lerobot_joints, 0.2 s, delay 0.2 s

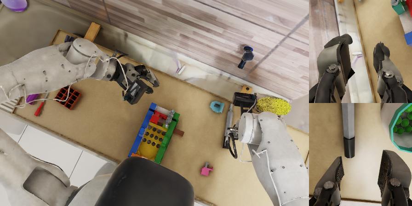R joints -105 69 111 -108 62 15 55, 392 -222 115, 10 -4 -99, 28 -96 6, 47. L joints 112 46 -108 -110 43 -20 35, 412 105 181, 18 -83 -53, -78 21 -60, 26. Camera 189 1 1060, 19 8 -98, 40 -91 0
{"right_j1.pos": -105.5, "right_j2.pos": 69.4, "right_j3.pos": 111.0, "right_j4.pos": -107.9, "right_j5.pos": 61.7, "right_j6.pos": 15.5, "right_j7.pos": 55.2, "right_grip.pos": 39, "left_j1.pos": 112.3, "left_j2.pos": 46.0, "left_j3.pos": -107.9, "left_j4.pos": -110.4, "left_j5.pos": 42.9, "left_j6.pos": -19.7, "left_j7.pos": 35.1, "left_grip.pos": 22}

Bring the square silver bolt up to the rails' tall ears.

{"right_j1.pos": -108.7, "right_j2.pos": 68.7, "right_j3.pos": 112.4, "right_j4.pos": -108.2, "right_j5.pos": 63.5, "right_j6.pos": 17.5, "right_j7.pos": 55.8, "right_grip.pos": 39, "left_j1.pos": 112.3, "left_j2.pos": 46.0, "left_j3.pos": -107.9, "left_j4.pos": -110.4, "left_j5.pos": 42.9, "left_j6.pos": -19.7, "left_j7.pos": 35.1, "left_grip.pos": 23}
